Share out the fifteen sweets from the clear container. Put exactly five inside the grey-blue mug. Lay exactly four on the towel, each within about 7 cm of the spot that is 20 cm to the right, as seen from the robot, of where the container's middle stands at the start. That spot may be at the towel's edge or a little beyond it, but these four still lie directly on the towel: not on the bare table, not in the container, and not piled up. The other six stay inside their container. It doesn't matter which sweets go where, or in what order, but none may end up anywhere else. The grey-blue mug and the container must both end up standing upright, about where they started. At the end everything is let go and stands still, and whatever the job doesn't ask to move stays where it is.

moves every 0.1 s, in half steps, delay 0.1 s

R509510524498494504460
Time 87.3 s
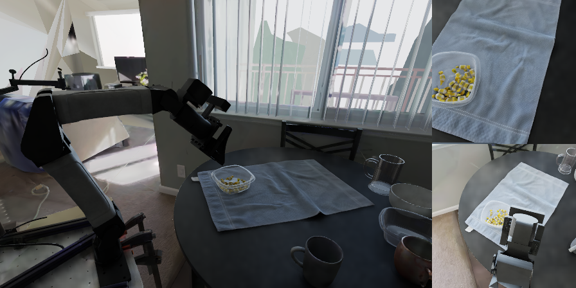C523 R501578407562569538553498415074

R519520549495488510460
R526532569493482514468
R526554581491478520490
R516568581489476521509
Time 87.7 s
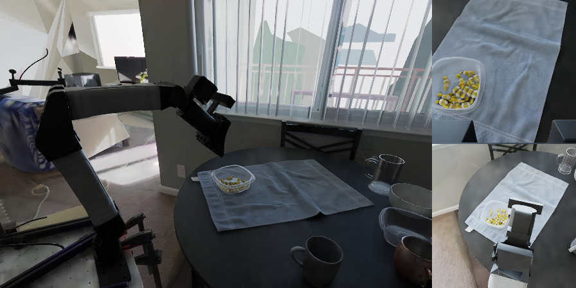C523 R505578413560569540556499417025

R512566581489476521500
R510564581491476520500
R508566579491476520500
R502574574489476519500
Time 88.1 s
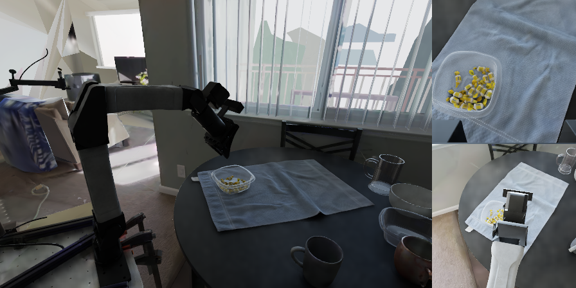C523 R508585426550575542564501423028

R498578574489476521500
R494582572489476521500
R490584570489476521500
R485588565489478521500
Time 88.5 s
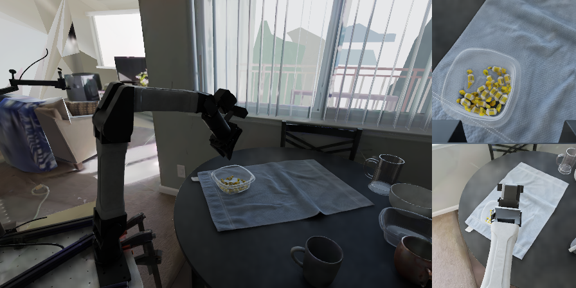C523 R510593437541579545571503429028

R483592563487478521500
R482574543489482517500
R480570537489484515500
R478566531489484515500
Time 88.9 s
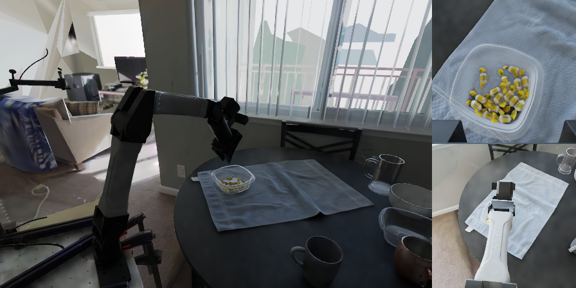C523 R510601446533583545576505435028

R482566533491484516500
R481564525491486516500
R477564519489488515500
R479560517489490513500
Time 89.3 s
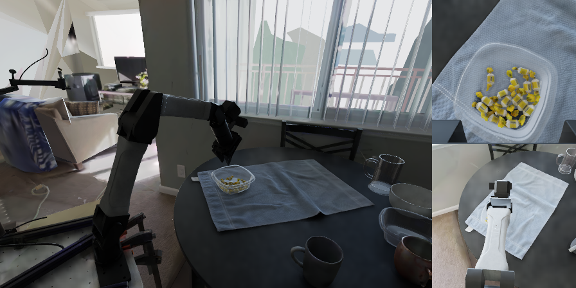C523 R510606450529584546578507438028

R479556519491490514500
R477556515491490514500
R479556513489490513500
R481554513489490513500
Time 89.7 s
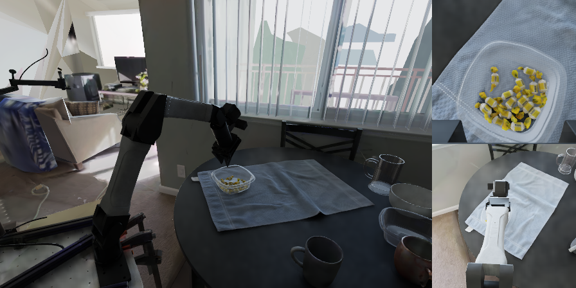C523 R509608453527585546579508440028

R481554513489490513500
R476554507489490513500
R474552501489492513500
R476548499489492513500
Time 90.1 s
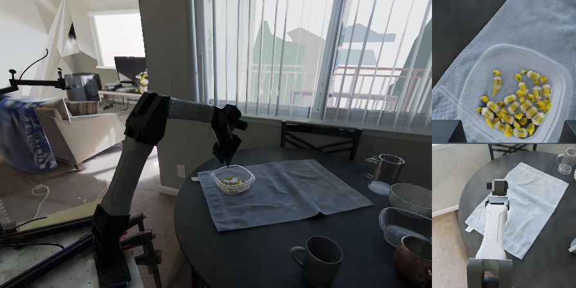C523 R510610455526585546580508441028

R476548497489494513500
R476548497489494511500
R478548495489494511500
R478548495489494511500
R478544495489494511500
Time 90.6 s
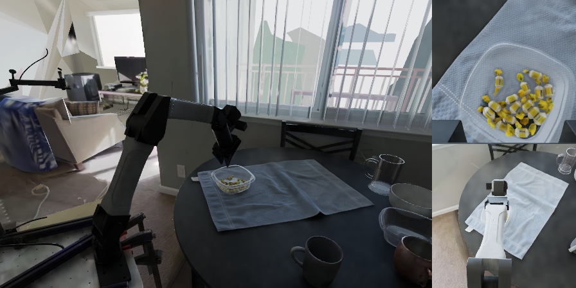C523 R509611456524585546581508442028

R482532493491496510500
R486516491494498506500
R492504492
R496500494
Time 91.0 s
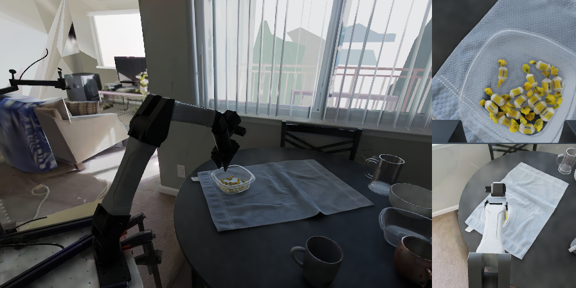C523 R507616456520588543582509443028

R498500496
R498500496
hold
hold
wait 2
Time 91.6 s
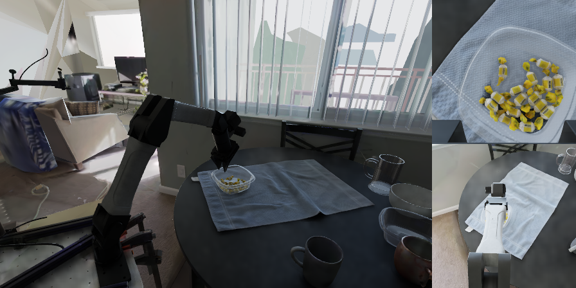C523 R507616455519588543582510443028

R500496500
R502494500
R502494500
R515500523504502498500
R528506546504504496500
R541512568506506494500
R548520581508508494500
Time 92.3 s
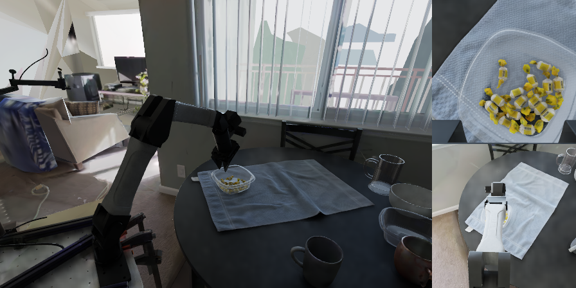C523 R508616458520588544582509444028

R544528578508510494500
R542530574506512494500
R542534574508514494500
R542536576508514492500
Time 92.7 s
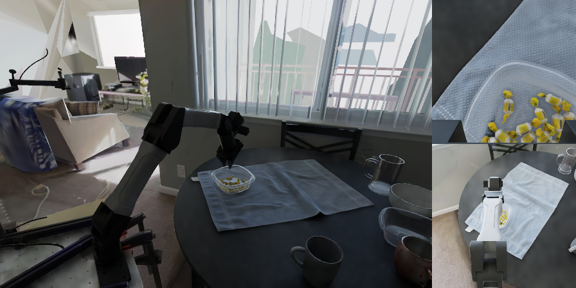C523 R513621470522586547582510443028

R531528552506512496500
R526536539502512498500
R521540527500512498500
R521544525500512498500
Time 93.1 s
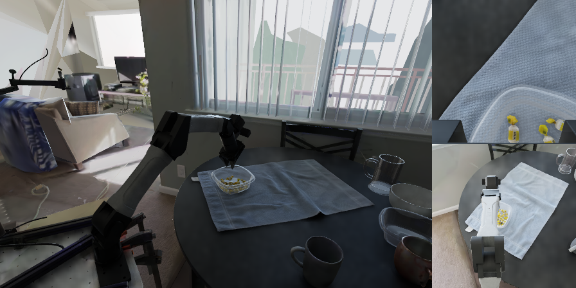C523 R516625477524584548581510442028

R515538517498510500500
R513536517500508500500
R513528513500508500500
R512526509500506500500
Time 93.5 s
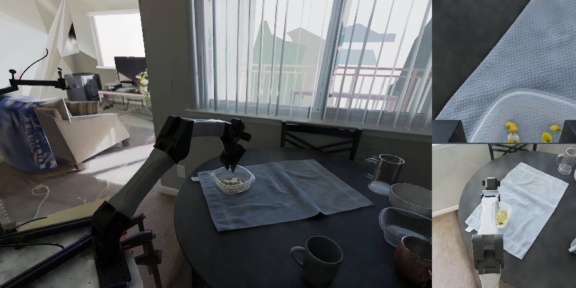C523 R517631479524586546580510440028

R512526509500506500500
R510530507498506500500
R510530507498506500500
R510530507498506500500
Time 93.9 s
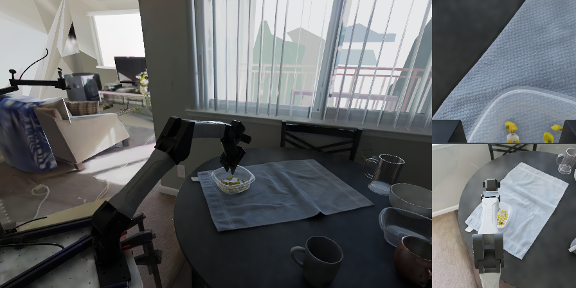C523 R517634478523586545579510440028

R512524509500506500500
R512518509500506498500
R512512509502506498500
R512510509502506498500
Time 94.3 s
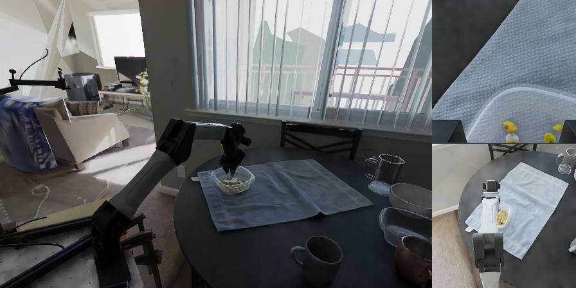C523 R516636478522587544579510440028

R512510509502506498500
R512510509502506498500
R512508509502506496500
R510504509
R510500509
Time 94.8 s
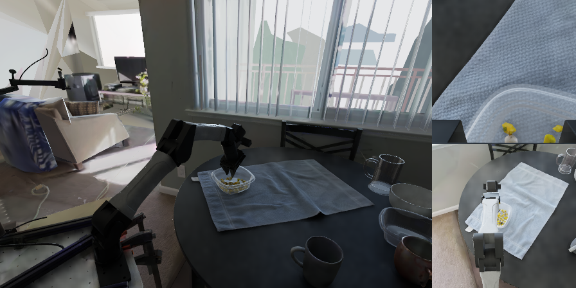C523 R517637478522587543578510438028

R508498508
R506496508
R504496506
R500498504
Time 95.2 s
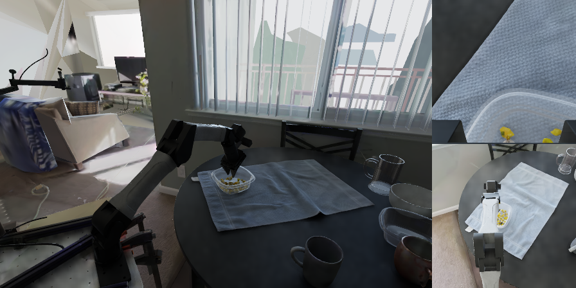C523 R518637479524587544577510437028

hold
hold
hold
hold
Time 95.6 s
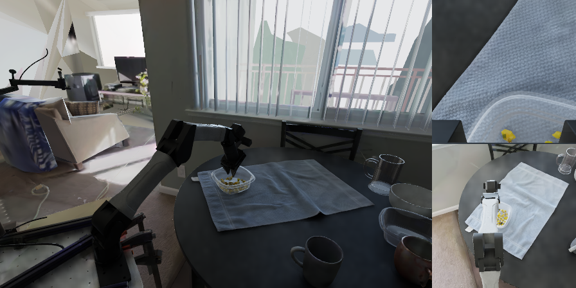C523 R518637480525586544578510438028

hold
R498508496498500502500
R498514496496500504500
R496518494
R496524492494500504500
R493526488494500506500
R493530488494500506500
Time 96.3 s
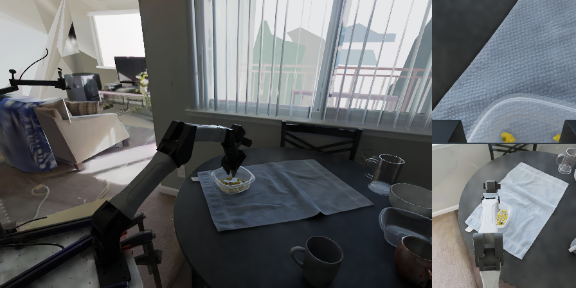C523 R518638480525586544578510438028

R493526488494500506500
R493522490494500506500
R493518490494500504500
R495514490496500504500
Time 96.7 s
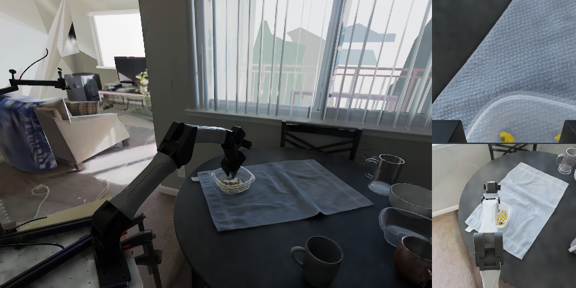C523 R518640479524587543578510438028

R494508492
R494508492
R494508492
R494508492
R494508492
R494508492
R494508492
R494508492
R496506494
R496504494
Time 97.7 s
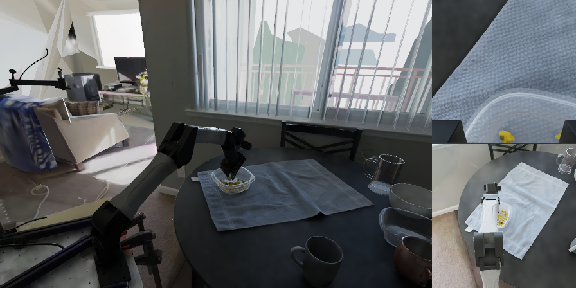C523 R517642479523588542577510437028

hold
hold
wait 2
R500500498500500500495
R500500498500500500495
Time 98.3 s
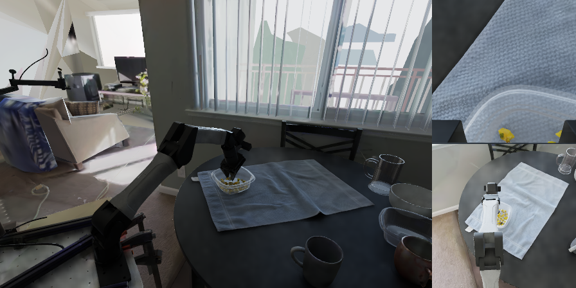C523 R517642478523588542577510437027

R500498500500500500495
R500498502500500502495
R500498500500500500495
R500498502500500500495
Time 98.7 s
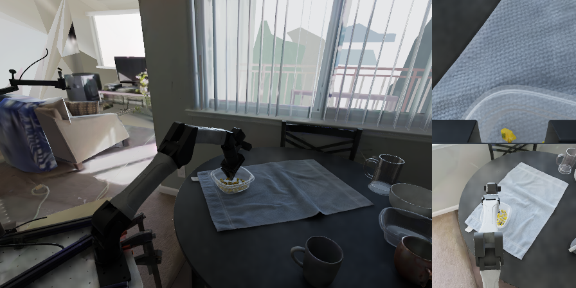C523 R517642478523588541577509437015

R500498502500498502495
R500498502500498500495
R500498502500500500495
R502498504502500500495
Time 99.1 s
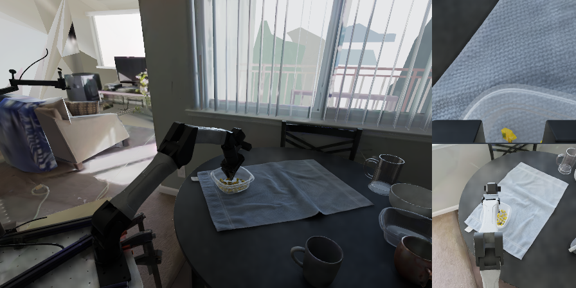C523 R517642478523588541577509437013

R502498502502500500495
R502498504502500500508
R502498504
R502498504
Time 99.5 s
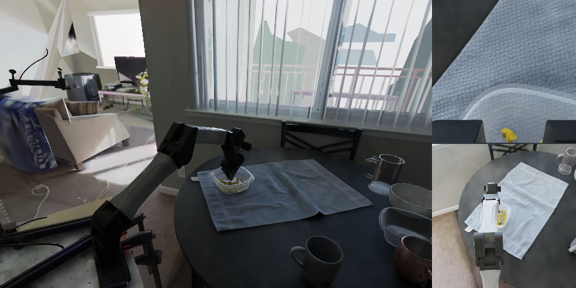C523 R517642478523588541577509437012

R502498502
R502498504
hold
hold
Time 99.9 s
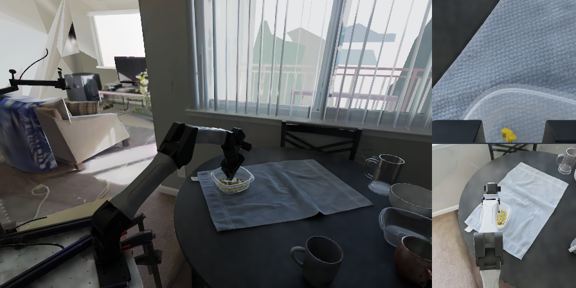C523 R517642478523588541577509437013

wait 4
R508452508508500494500
R513408517515500487500
R515362521521500483500
R519316525527500477500
R521322523527500477500
R517344521525500479500
R526346503523502479500
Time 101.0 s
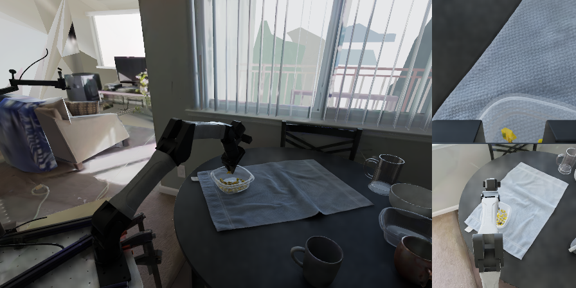C523 R518631480526585546578509438013

R533344488521506479500
R546362466517510483500
R561374447513514485500
R572394428509518488500
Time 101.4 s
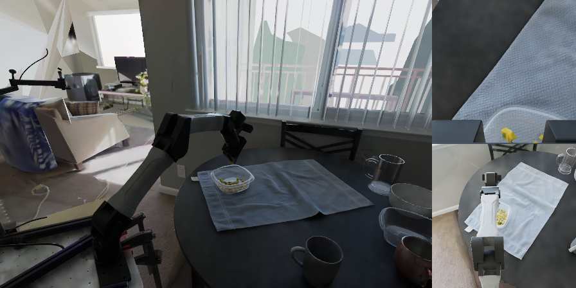C523 R521620480531581550577510437013

R572412418505520490500
R563424413500520492500
R552422417500518492500
R548418418500518492500
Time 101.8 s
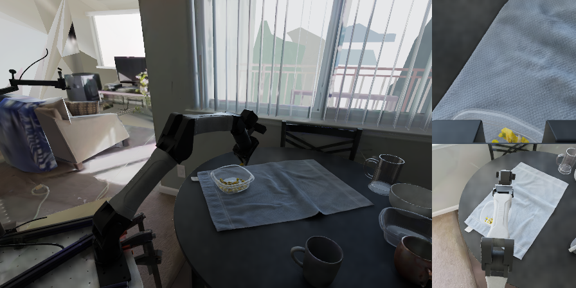C523 R533617469536581547570510429013

R548416416501518490500
R549416412501518490500
R551414409499518490500
R547416406499518490500
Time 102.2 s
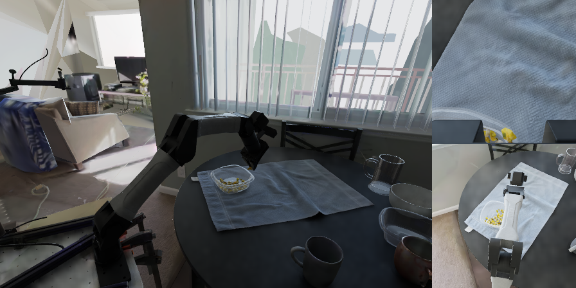C523 R540616458538582542563510423013

R545418406497520490500
R541422406497518490500
R539420406497518490500
R537418404497518488500
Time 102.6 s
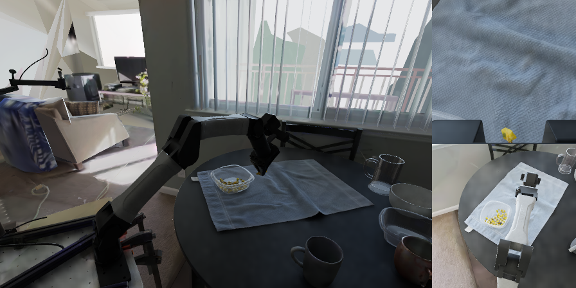C523 R547616445540584537555510417013

R537414402497518488500
R535412400497518488500
R531416397495518488500
R527416397493518488500
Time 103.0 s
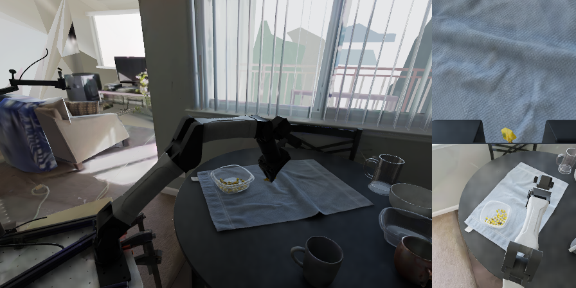C523 R552615434542585532548510413013

R525416397493518488500
R521416397493518488500
R520416395493518488500
R518416393493518488500
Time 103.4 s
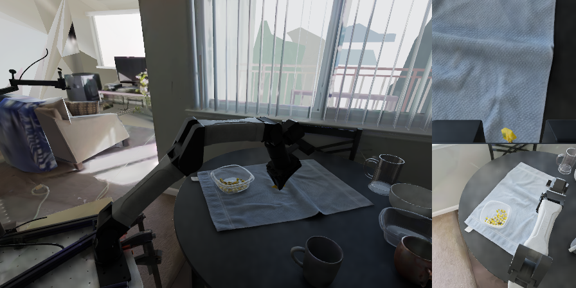C523 R557614419543587525538508408013

R516416393493518490500
R510420392491518489500
R508422392491518489500
R502426392490518491500
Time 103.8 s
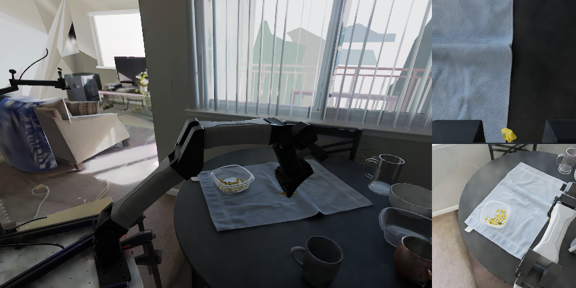C523 R561611404545587520528507404013

R498428392490516493500
R494428392490518493500
R494424394490518491500
R492422393490518491500
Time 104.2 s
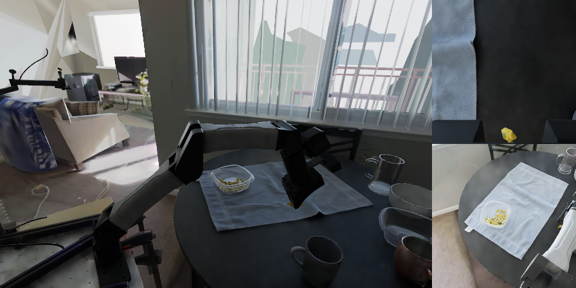C523 R562611390543589514518506402013

R487420395490516491500
R488422423491510489500
R488422429491510489500
R487422435491508489500
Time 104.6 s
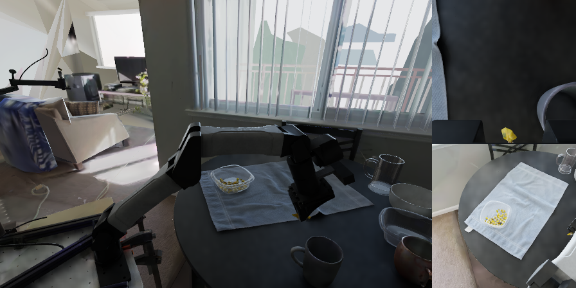C523 R562610376542590509509505401013

R485422435491508489500
R487424445491508489500
R487428445491508489500
R486426453491506487500
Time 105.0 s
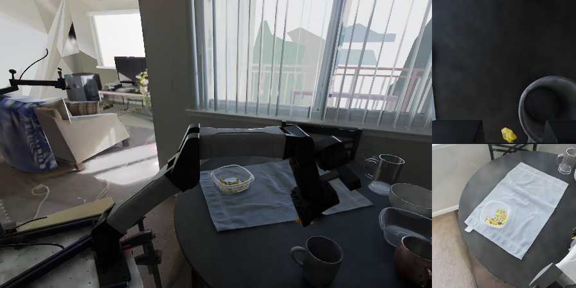C523 R561609370541591506504505400013

R488428457491504487500
R486428457491504487500
R486432457491504489500
R484436459490504491500
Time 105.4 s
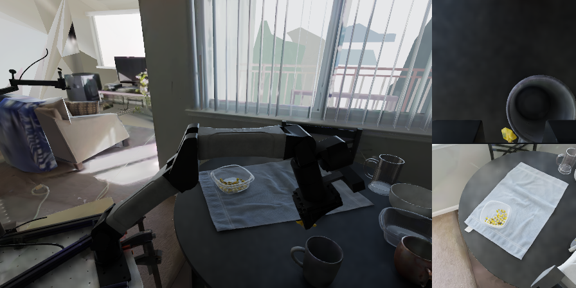C523 R561607367542591505502504400013

R484440459490504491500
R486438463490504491500
R488438467491504489500
R487438473491502489500
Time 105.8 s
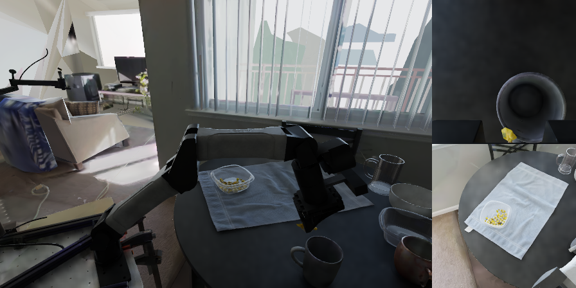C523 R560607364541591504500504400013

R489438477491502489500
R489438477491502489500
R489438477491500489500
R491438480491500489500
R491440482493500490500
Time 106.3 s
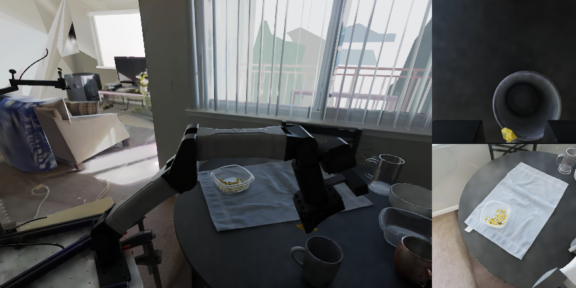C523 R560606363541591502500503400013

R495450486495500490500
R498466492496500492500
R500490498
R502510502
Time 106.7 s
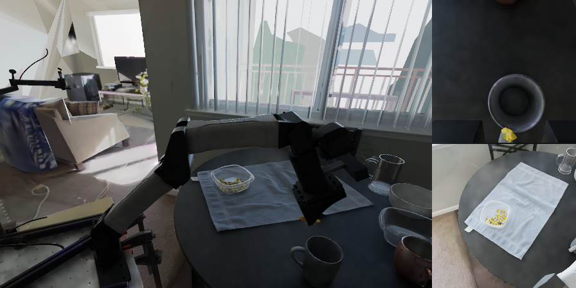C523 R559597360547589500500500400013

R502520502
R502520504
R502520504
R502520502
R502520502
R502518502
R504516502
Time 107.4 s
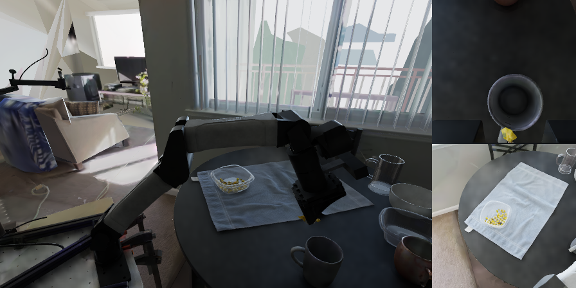C523 R559597360546589499500499400013

R504514502
R504512502
R504512502
R506508502
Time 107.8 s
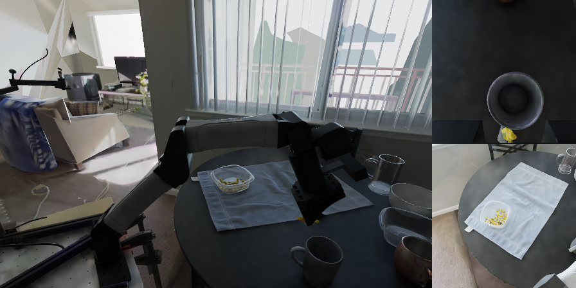C523 R558598360545589499500499400013

R506506502
R504504502
hold
hold
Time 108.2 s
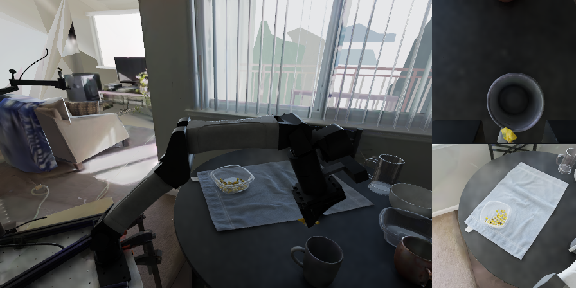C523 R559599360545589499500499400013

hold
R522516497500502496500
R544536492500502492500
R561554489501502490500
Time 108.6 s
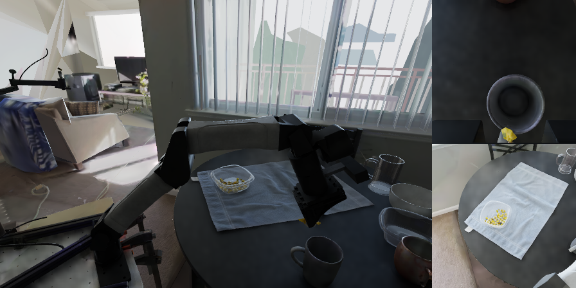C523 R560600360546589499500499400013

R569560486501504488500
R565556483501504488500
R561546481501504486500
R549516483501504486500
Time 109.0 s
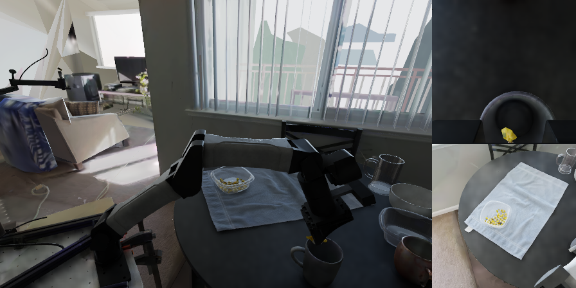C523 R567615360545589499499499400013

R539510486501504488500
R531508488500504492500
R525506489500502492500
R518512491500502496500
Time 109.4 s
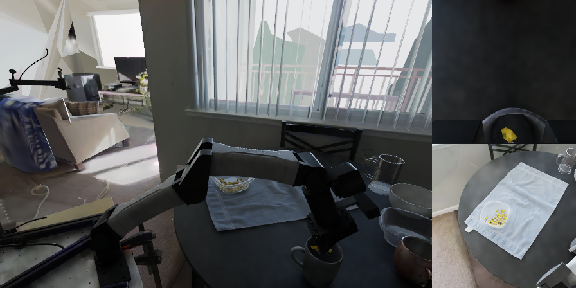C523 R570621359546589499499499400013

R511514491500502500500
R507516490
R507508490
R505502490500502500500
